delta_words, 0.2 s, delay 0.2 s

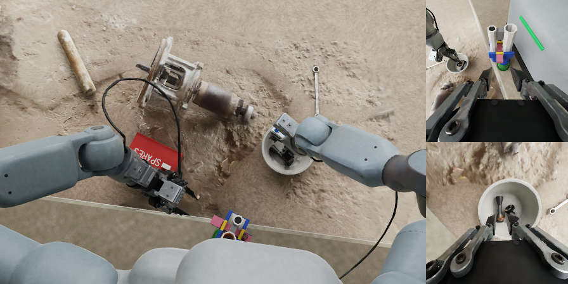R 221 1463 284, -9 99 6, 63 1 77, 23. L -54 1197 97, 60 73 -32, -47 0 -88, 40. Camera 1551, 0 98 21, 100 0 0

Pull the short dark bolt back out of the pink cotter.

R left 1 up 9 ccw 1 open 1 L right 0 open 1
